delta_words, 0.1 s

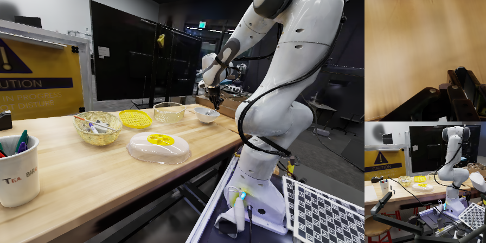R 279 239 965, 41 88 23, 49 0 -87, 14. Camera 334, 6 36 93, 99 -16 0

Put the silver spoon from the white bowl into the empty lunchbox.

R left 1 up 2 near 2 tipaway 0 close 14
